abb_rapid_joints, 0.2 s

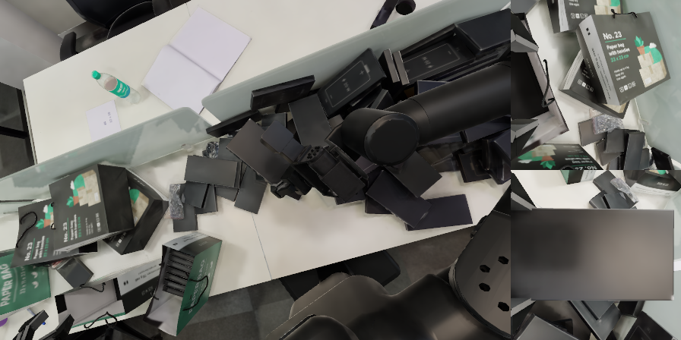R joints -63 -75 72 -148 -140 26 -64, 286 -125 279, 31 30 -90, 26 -94 -22, 89. L joints 33 70 52 -95 16 40 -80, 362 585 327, 41 -34 -84, -64 -77 0, 77. Camera 230 -123 877, 18 9 -98, -61 -77 -18
T_ROB_R: MoveAbsJ [-63.0,-74.8,72.5,-147.7,-140.4,25.7,-64.2], vmax, fine, tool0;
T_ROB_R: g_MoveTo 88.6;
T_ROB_L: MoveAbsJ [33.4,69.8,52.4,-95.2,15.7,39.8,-80.1], vmax, fine, tool0;
T_ROB_L: g_MoveTo 76.6;

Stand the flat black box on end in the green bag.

T_ROB_R: MoveAbsJ [-62.1,-69.6,72.8,-149.1,-124.2,31.0,-54.0], vmax, fine, tool0;
T_ROB_R: g_MoveTo 83.2;
T_ROB_L: MoveAbsJ [35.1,69.0,56.5,-106.6,15.1,41.8,-85.4], vmax, fine, tool0;
T_ROB_L: g_MoveTo 96.5;
